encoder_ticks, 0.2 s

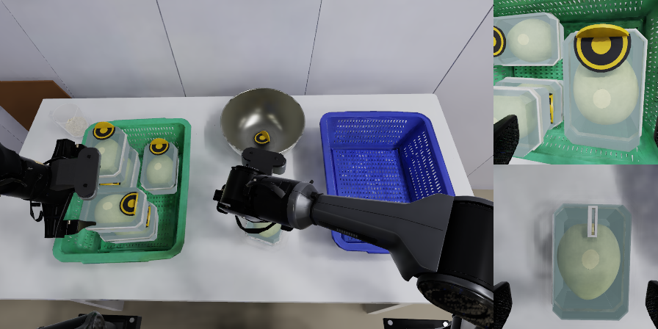R joints 62 111 -81 -22 64 88, 240 6 124, 27 -9 -96, -28 -96 1, 99. L joints 17 69 -50 -16 65 111, 235 318 210, 27 -16 -95, -96 -4 -26, 99. Camera 1 5 728, 50 4 -87, 2 -100 -4
2753,3313,1131,1802,2773,3044,99,2242,2837,1475,1863,2786,3314,99

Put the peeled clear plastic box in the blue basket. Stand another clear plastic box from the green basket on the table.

2765,3311,1143,1799,2778,3076,100,2242,2838,1475,1863,2786,3314,100
